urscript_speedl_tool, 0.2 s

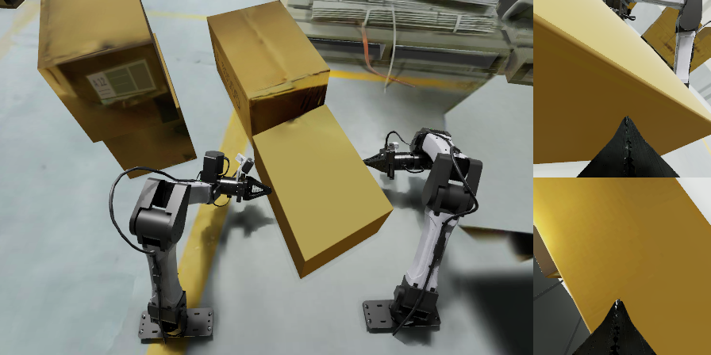R 303 811 591, -96 24 17, 13 85 -51, 0. L -14 814 488, 99 10 -9, 0 -64 -77, 0. Camera 940, -2 83 55, 100 2 0

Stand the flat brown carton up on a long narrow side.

speedl(in_tool([0.000, -0.001, 0.003, 0.00, -0.01, 0.01]), a=5) # right
rq_move(254) # right
speedl(in_tool([0.000, 0.000, 0.000, -0.02, -0.01, 0.01]), a=5) # left
rq_move(255) # left
